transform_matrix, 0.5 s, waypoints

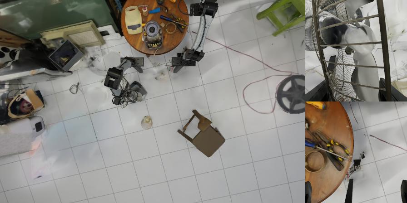R 278 -278 307, 44 -1 -90, 0 -100 1, 98. L -280 353 -96, 2 13 -99, 9 99 13, 54. Camera -254 -6 1320, -8 4 -100, 0 -100 -4
right matrix: 0.897 -0.002 0.442 0.278 0.001 -1.000 -0.007 -0.278 0.442 0.006 -0.897 0.307; gripper: 0.098
left matrix: -0.996 0.088 0.025 -0.280 0.090 0.988 0.129 0.353 -0.013 0.131 -0.991 -0.096; gripper: 0.054

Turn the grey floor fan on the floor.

right matrix: 0.897 -0.002 0.442 0.278 0.001 -1.000 -0.006 -0.278 0.442 0.006 -0.897 0.307
left matrix: -0.966 0.260 0.018 -0.261 0.260 0.960 0.099 0.360 0.009 0.101 -0.995 -0.101; gripper: 0.094
